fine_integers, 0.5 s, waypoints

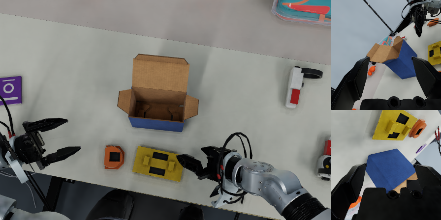R 234 -55 86, 17 72 -68, -49 66 57, 73. L 186 196 169, 52 -85 10, -58 -43 -70, 62. Camera 115 -26 899, 24 7 -97, 28 -96 0
23364,-5497,8623,-5737,25291,10217,7319,18648,19566,16904,12444,-15612,21823,6183

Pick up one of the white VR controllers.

24758,-9993,9397,-209,24782,11930,7372,18656,19576,16906,12424,-15611,21832,6202
